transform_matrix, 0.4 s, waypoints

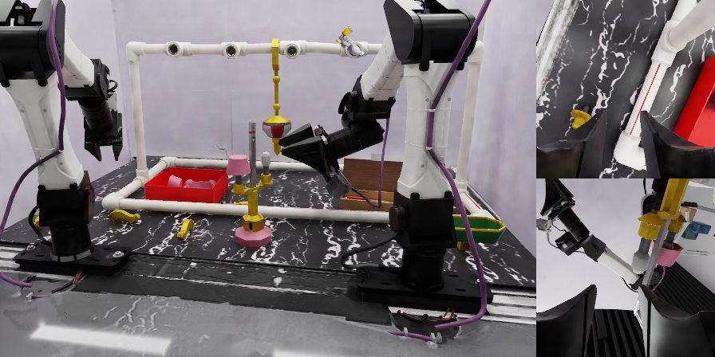R 220 -61 180, -21 91 -36, -94 -29 -17, 46. L 329 414 119, 67 27 -69, 39 -92 2, 37. Camera -589 -155 383, 94 15 -31, 16 -99 0
right matrix: 0.262 -0.942 -0.211 0.220 -0.306 -0.288 0.907 -0.061 -0.915 -0.174 -0.364 0.180; gripper: 0.046
left matrix: 0.631 0.394 0.668 0.329 0.286 -0.919 0.272 0.414 0.721 0.019 -0.693 0.119; gripper: 0.037

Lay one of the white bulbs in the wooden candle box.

right matrix: 0.147 -0.956 -0.255 0.204 -0.312 -0.290 0.905 -0.063 -0.939 -0.053 -0.341 0.180; gripper: 0.045
left matrix: 0.632 0.394 0.668 0.329 0.286 -0.919 0.272 0.414 0.721 0.019 -0.693 0.119
